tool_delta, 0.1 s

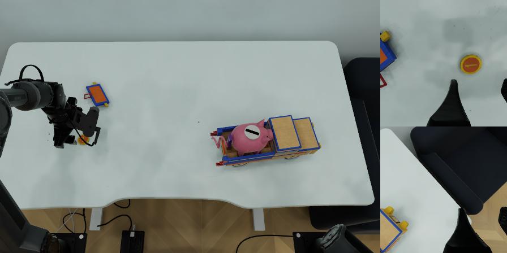R 491 579 194, 40 81 43, 76 -3 -64, 43. L -328 794 330, -2 100 0, -10 0 -99, 57. Camera 854, 1 92 40, 100 -1 0

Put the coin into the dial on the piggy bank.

R500500500500500500501 L499503502499500500499
